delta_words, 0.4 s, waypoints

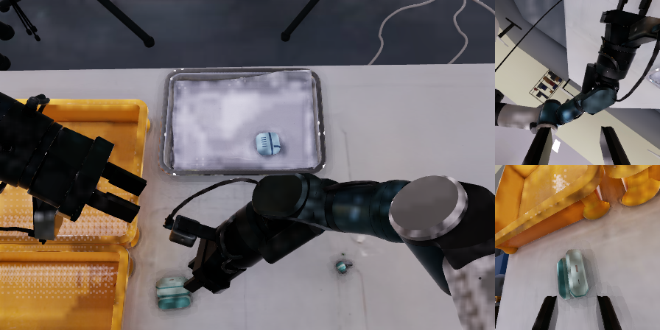R -96 809 124, -68 66 -33, 8 51 85, 37. L -146 519 174, 83 49 -29, -7 59 81, 46. Camera 860, 0 92 39, 100 0 0

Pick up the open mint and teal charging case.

R left 26 down 23 near 11 tipaway 0 close 4 L right 0 tipaway 0 open 1
